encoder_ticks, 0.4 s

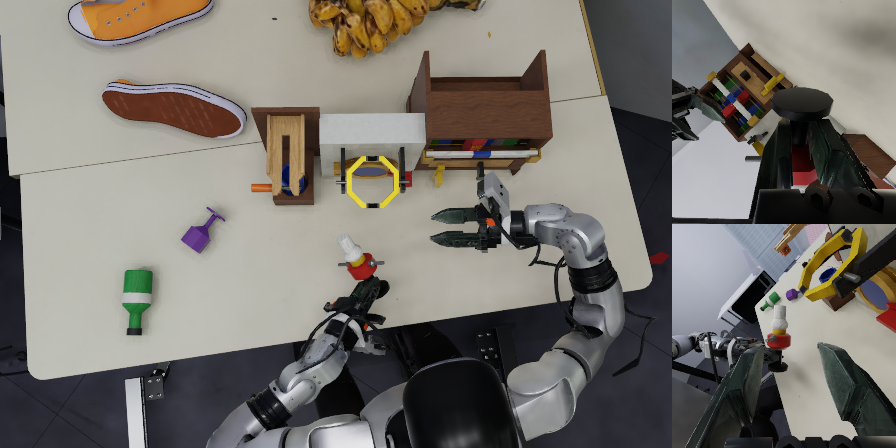R joints -40 -56 0 -4 82 69 39, 280 -81 186, 23 94 -25, 71 -34 -62, 46. L joints -6 63 -39 -48 85 0 -27, 225 34 91, 65 -64 -42, 21 68 -71, 14. Camera 140 118 1106, 19 -4 -98, -21 -98 0
1592,1409,2050,2003,2980,2836,2492,46,1979,2764,1609,1501,3011,2051,1743,14

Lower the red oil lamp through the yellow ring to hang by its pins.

1592,1409,2050,2003,2980,2836,2492,47,1853,2710,1549,1612,3090,1951,1934,0
